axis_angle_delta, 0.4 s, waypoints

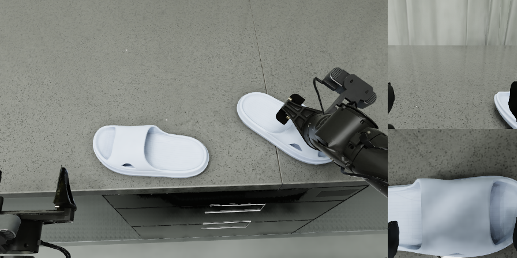R 279 -216 72, 48 -17 -86, -60 -78 -18, 100. L 187 289 105, 100 2 2, 2 -100 -5, 100. Camera 2 18 633, 45 -1 -89, -2 -100 0

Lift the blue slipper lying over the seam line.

right position: 1.6 -0.4 -3.1; rotation: -0.37 0.22 0.90 1.3
